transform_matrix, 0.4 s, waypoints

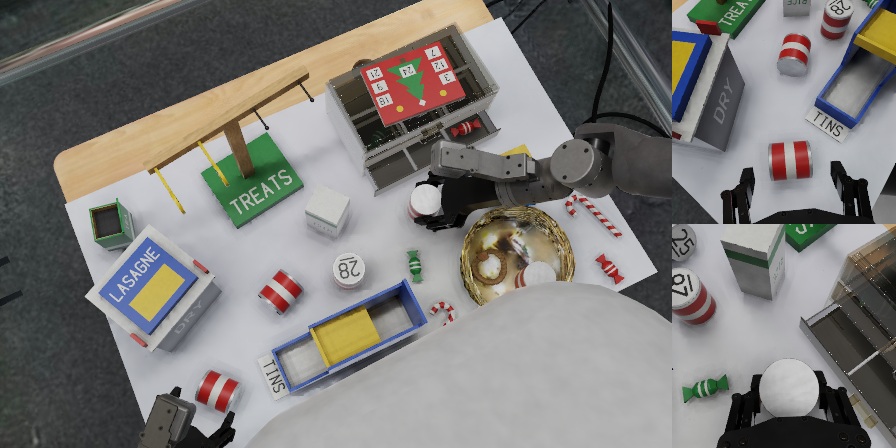R 334 -221 49, 36 61 -71, 86 -51 0, 48. L 202 191 98, 46 -54 -71, -76 -65 0, 72. Camera 123 31 1012, 24 -12 -96, -44 -90 0
right matrix: 0.356 0.863 0.359 0.334 0.612 -0.506 0.608 -0.221 0.706 0.003 -0.708 0.049; gripper: 0.048
left matrix: 0.460 -0.760 0.459 0.202 -0.537 -0.650 -0.538 0.191 0.707 0.001 -0.707 0.098; gripper: 0.072

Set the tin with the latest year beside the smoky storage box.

right matrix: 0.360 0.864 0.353 0.336 0.608 -0.504 0.613 -0.219 0.707 -0.006 -0.707 0.035; gripper: 0.003
left matrix: 0.461 -0.761 0.457 0.202 -0.537 -0.649 -0.538 0.191 0.706 0.002 -0.708 0.098
